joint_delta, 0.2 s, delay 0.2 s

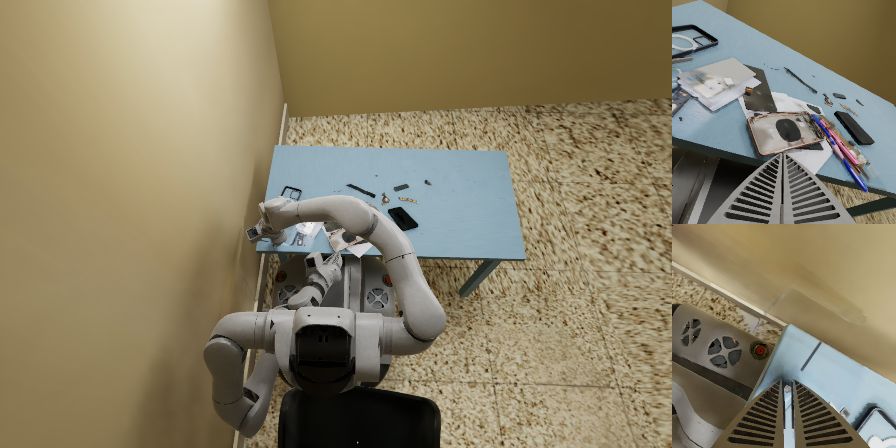R joints 18 19 -119 -72 60 -44 35, 438 234 18, 14 15 -98, 87 46 19, 8. L joints 125 5 30 -155 -35 47 42, 373 -17 66, 77 -28 -57, 2 -89 46, 0. Camera -196 -41 1354, 48 3 -88, 4 -100 -1

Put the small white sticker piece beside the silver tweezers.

R501504499501498498501513
